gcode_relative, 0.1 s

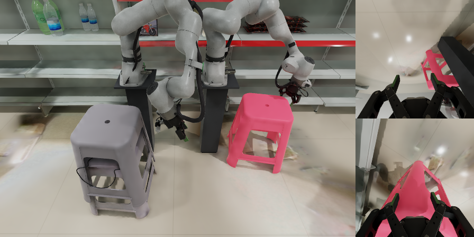R 7 -808 434, 9 9 -99, -82 -55 -13, 86. L -438 -75 534, 1 -48 -88, 100 4 -1, 86. Camera -1276 -33 1349, 77 0 -64, 0 -100 0

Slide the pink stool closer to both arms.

T1 G91 G1 X-12.2 Y-1.1 Z0.2 A0.4 B0.5 C-1.4 S85.6
T2 G91 G1 X0.0 Y-0.2 Z-0.8
